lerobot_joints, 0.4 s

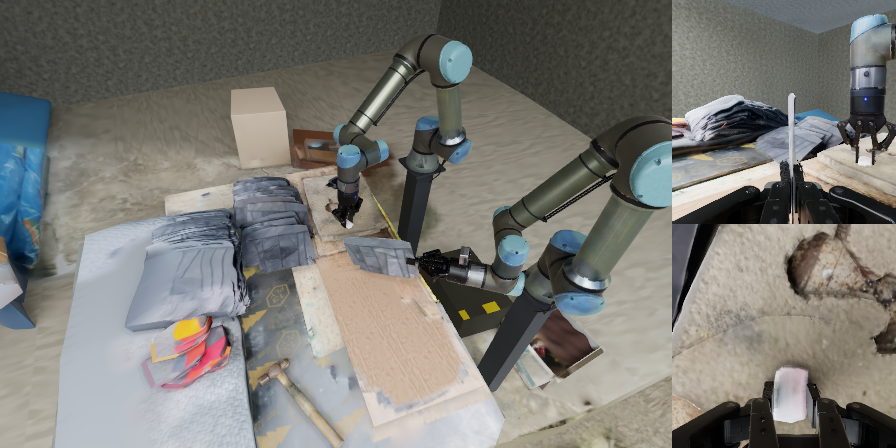R joints 103 -69 110 -132 -90 -95, 503 -132 44, 0 0 -100, -95 -31 0, 31. L joints 53 -88 150 -59 95 3, 434 196 139, 74 -68 -5, -68 -74 -4, 5. Camera 959 823 1057, -28 -66 -70, -92 40 0
{"right_j1.pos": 102.8, "right_j2.pos": -69.0, "right_j3.pos": 110.0, "right_j4.pos": -131.6, "right_j5.pos": -90.0, "right_j6.pos": -94.5, "right_grip.pos": 35, "left_j1.pos": 53.0, "left_j2.pos": -88.0, "left_j3.pos": 149.6, "left_j4.pos": -59.0, "left_j5.pos": 95.2, "left_j6.pos": 3.0, "left_grip.pos": 5}

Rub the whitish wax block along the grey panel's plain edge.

{"right_j1.pos": 102.8, "right_j2.pos": -71.0, "right_j3.pos": 108.8, "right_j4.pos": -128.4, "right_j5.pos": -90.0, "right_j6.pos": -94.5, "right_grip.pos": 0, "left_j1.pos": 53.0, "left_j2.pos": -88.0, "left_j3.pos": 149.6, "left_j4.pos": -59.0, "left_j5.pos": 95.2, "left_j6.pos": 3.1, "left_grip.pos": 0}
